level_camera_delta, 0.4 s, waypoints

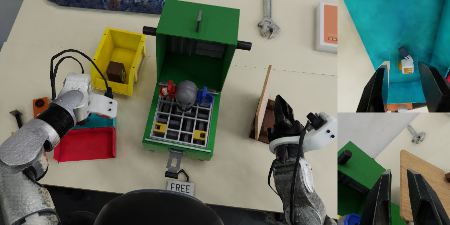R 232 493 238, 12 16 98, 69 69 -20, 14. L -236 662 273, -24 97 0, -3 -1 -100, 30. Camera 683, 0 92 40, 100 0 0

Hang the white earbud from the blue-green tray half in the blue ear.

R500500500500500500499 L498502498499500501501
